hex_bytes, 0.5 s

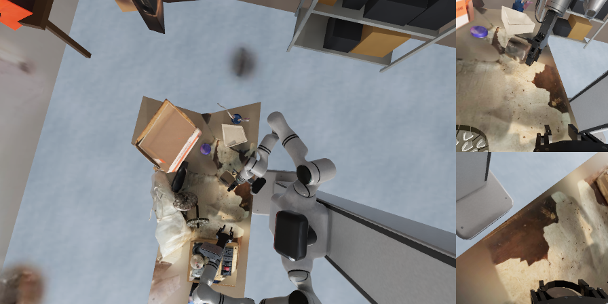R 29 1077 -138, -27 89 -37, -63 -45 -63, 60. L -2 1014 -361, 33 79 52, 94 -26 -21, 35. Camera 1155, 0 100 5, 100 0 0

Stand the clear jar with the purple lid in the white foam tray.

6817B46C850176CB35B50800800800800800800748
